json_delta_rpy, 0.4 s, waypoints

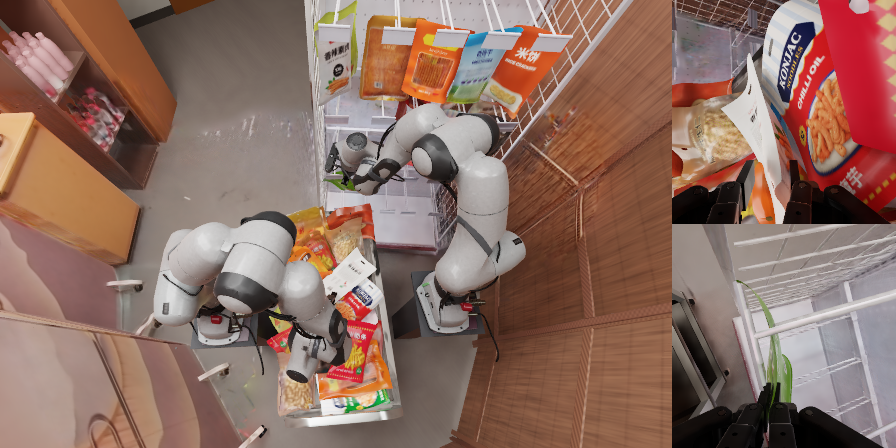R 518 -85 119, 24 4 -97, 90 -37 21, 4. L -1 -1 77, 74 -34 -58, -58 12 -81, 33. Camera -244 9 1275, 42 -3 -91, -5 -100 1

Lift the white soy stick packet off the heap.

{"right": {"position": {"x": 0.0, "y": -0.1, "z": 0.1}, "grip": 0.00}, "left": {"position": {"x": 0.6, "y": -1.0, "z": -1.1}, "rotation": {"roll": -1.1, "pitch": 0.8, "yaw": 0.0}}}
